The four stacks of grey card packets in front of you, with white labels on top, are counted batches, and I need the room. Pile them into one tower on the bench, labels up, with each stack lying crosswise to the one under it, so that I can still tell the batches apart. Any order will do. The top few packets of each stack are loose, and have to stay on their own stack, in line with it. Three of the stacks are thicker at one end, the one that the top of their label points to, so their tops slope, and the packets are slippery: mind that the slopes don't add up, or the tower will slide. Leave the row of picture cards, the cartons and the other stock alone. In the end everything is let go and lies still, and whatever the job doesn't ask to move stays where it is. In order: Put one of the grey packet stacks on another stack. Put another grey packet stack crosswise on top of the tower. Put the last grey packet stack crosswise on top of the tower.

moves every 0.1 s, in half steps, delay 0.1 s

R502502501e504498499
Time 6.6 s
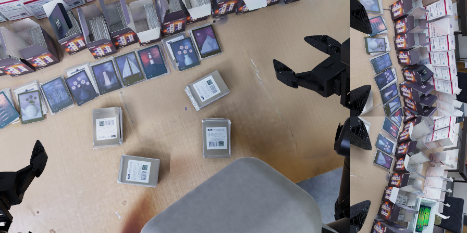C581 R565699325453559565581501558093e595689210 L406701269493561579600502507093e454689161

R506508500499496496500e515496500
R515518498497494489500e530490499
R524526497496492484500e544484499
R528532496495486482500e557476497
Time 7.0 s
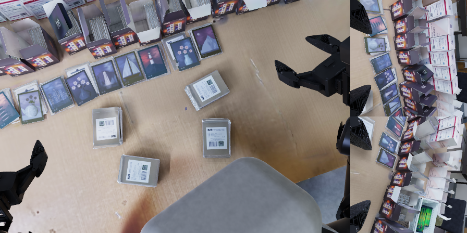C581 R567702325454562563579496562093e601687210 L406701269493561579600502507093e454689161

R537540495494484477500e569466500
R544542495495482475500e579458501
R549546492494478473500e586448506
R554546494492478472500e590438515
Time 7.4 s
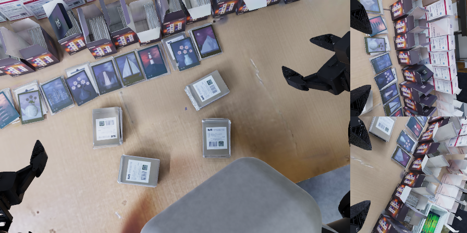C581 R574709324456570556569487571092e614680211 L406701269493561579600502507093e454689161

R554544494490476472500e589428523
R556540494490472470500e588418533
R553536498490470470500e581410542
R551534499490470472500e573404554
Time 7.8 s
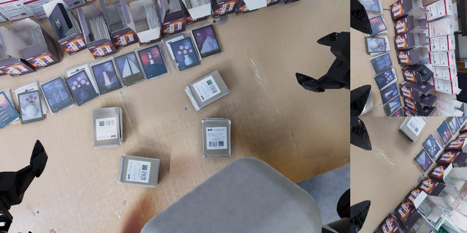C581 R585717324463583542547478585093e633662219 L406701269493561579600502507093e454689161

R543528503489468474500e564398564
R534524504489468476500e550398576
R522520511488468477500e534398586
R507520513488466479500e519402596
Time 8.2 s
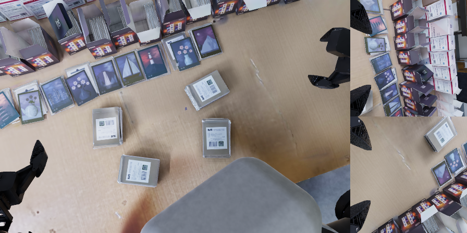C581 R590722325469591527522479595093e643642233 L406701269493561579600502507093e454689161

R491516516488466484500e502408601
R476518516489468488500e487418603
R462518515490468491500e472428604
R445522510490468493500e459440607
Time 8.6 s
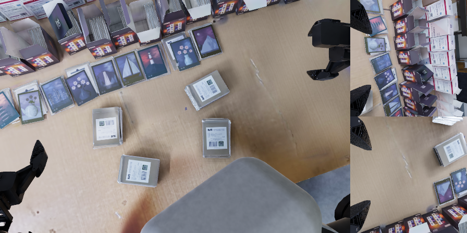C581 R584725329472595513496485599093e642625255 L406701269493561579600502507093e454689161

R427526505489468495500e446454607
R418526500488468498500e436464599
R410528493489470501500e430476591
R405530489489474503500e427488582
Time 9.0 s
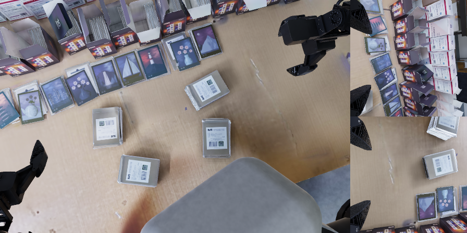C581 R567729329471596499473492596092e630617274 L406701269493561579600502507093e454689161

R399530481488476505500e425496573
R400528478490478505500e426504563
R406526471492480506500e432508550
R413524471492484506500e439510542
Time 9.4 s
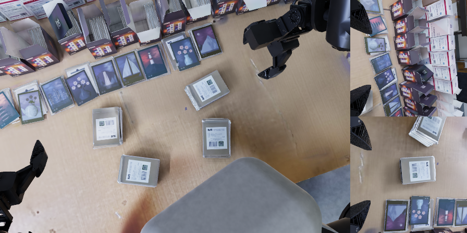C581 R545734324468594488458498591092e616617288 L406701269493561579600502507093e454689161

R425520471492486506500e446512533
R437514474494490506500e457510524
R456512480496494505500e468508515
R474508488e481506509
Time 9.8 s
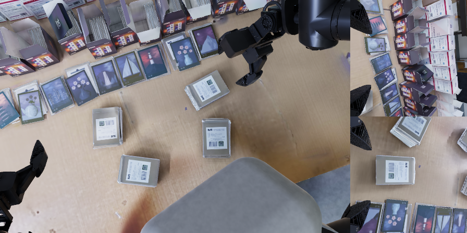C581 R533737319465592481452500588092e607618293 L406701269493561579600502507093e454689161

R493504496e492504504
hold
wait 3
R496506492
R491512482
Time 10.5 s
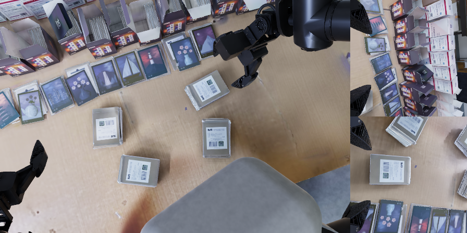C581 R531738318465592481451499587092e605619294 L406701269493561579600502507093e454689161

R485520472
R484524472
R482532471
R479536473498502499500
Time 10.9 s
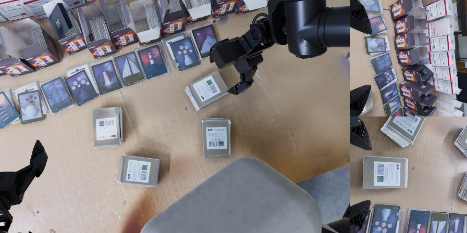C581 R528743314465592481451499587092e603621295 L406701269493561579600502507093e454689161

R482538478
R483540486
R486536491
R486534491
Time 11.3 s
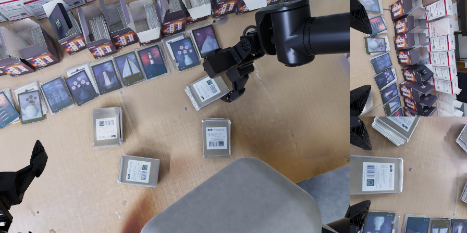C581 R525750311465592481452500588092e599625296 L406701269493561579600502507093e454689161

R487528494
R490526493
R491520495
R493516496
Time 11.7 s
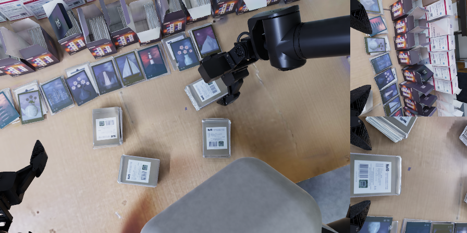C581 R523756309465592480452500588092e595629297 L406701269493561579600502507093e454689161

R493512496
R495510496
R496504499499500502473
R497500501499500502473
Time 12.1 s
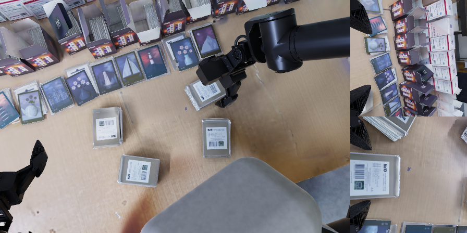C581 R522758309465592480452500588090e594631297 L406701269493561579600502507093e454689161

R499500502500500500478
R501502498500500500487
R501500498500500500487
R501500498500500500487
R501494498
R500486500
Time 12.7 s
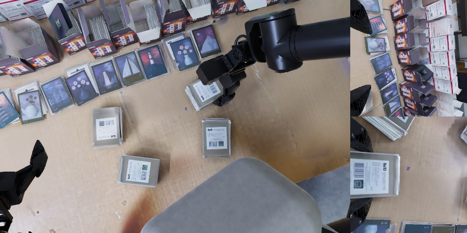C581 R522758309464591480452500588079e595630297 L406701269493561579600502507093e454689161

R499470502
R499458502
R497454501
R497454501
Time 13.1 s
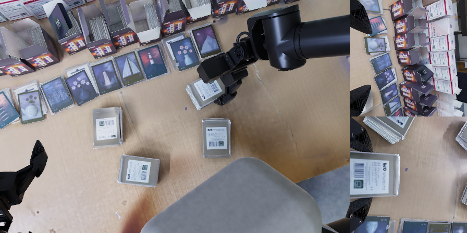C581 R522751309465591480452501588079e597627297 L406701269493561579600502507093e454689161

R497472501
R497490501
hold
hold
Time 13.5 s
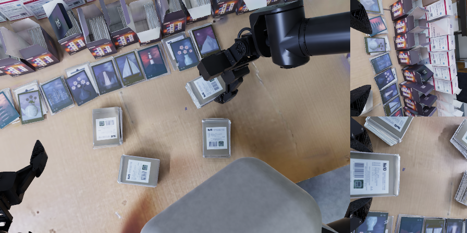C581 R522748309464591480452500588079e599623297 L406701269493561579600502507093e454689161

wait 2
R501482490
R505466478502504501490
R506460460504508501490
R508462442503510503490
R503476457
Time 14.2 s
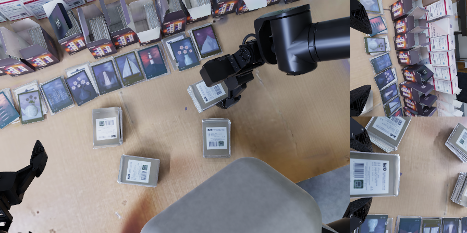C581 R523742303463592484456498590079e603620295 L406701269493561579600502507093e454689161

R504490459501508503490
R508498452504514501490
R511500432502512501490
R509498438502512501490
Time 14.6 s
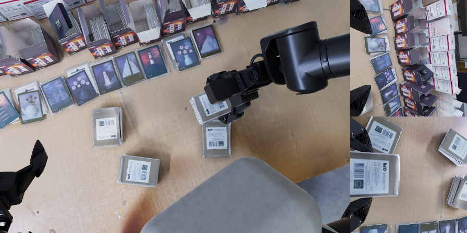C581 R525740292461592490465495594079e610619292 L406701269493561579600502507093e454689161

R508498442501514503490
R509500444501514503490
R510504447502514501490
R507506450504514501490
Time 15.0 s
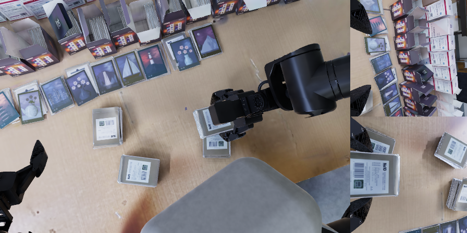C581 R527740282459591497476492597079e614621289 L406701269493561579600502507093e454689161

R505508456504512501490
R505512458502512501490
R504516468502514501490
R503520471502514501490
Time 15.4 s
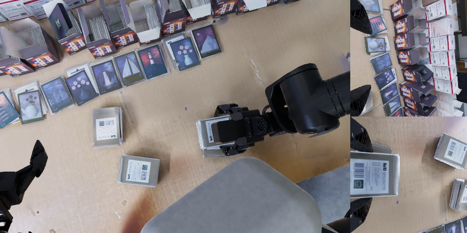C581 R528742276459591504485489598079e615624289 L406701269493561579600502507093e454689161

R501514484502508501490
R500512485499506502490
R498514493501508503490
R500516494502508501490
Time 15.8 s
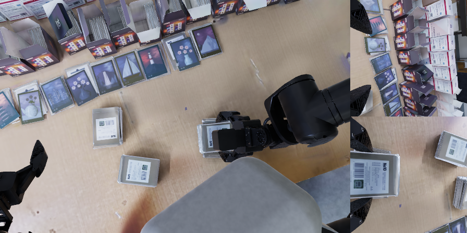C581 R528744273458591508492488599079e614628288 L406701269493561579600502507093e454689161

R499512496
R499510497
R497512501500502500490
R497508501
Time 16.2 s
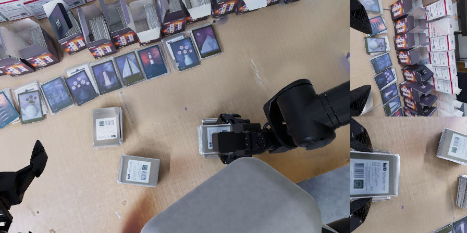C581 R528747272459591510495487599079e614630288 L406701269493561579600502507093e454689161

R498506499
R497508501
R497508501
R498504499
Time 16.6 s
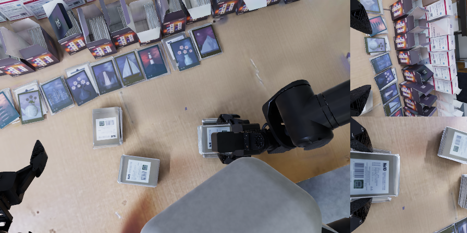C581 R528749272459591510495487599079e613631289 L406701269493561579600502507093e454689161

R498502499
hold
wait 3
R499502502500500500514
R499500502500500500513
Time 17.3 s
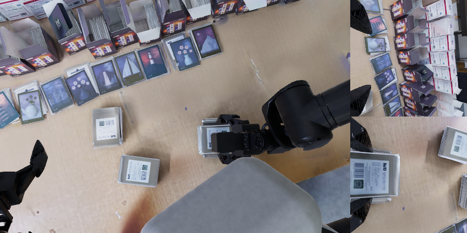C581 R528749272459591510495487599080e613632289 L406701269493561579600502507093e454689161

R500500500500500500511
R500500500500500500505
hold
hold
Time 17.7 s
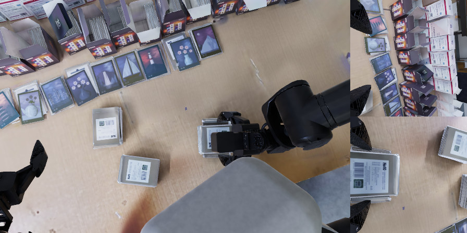C581 R528749272459591510495487599092e613631289 L406701269493561579600502507093e454689161

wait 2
R501484498
R499470496
R496446492
R493428489
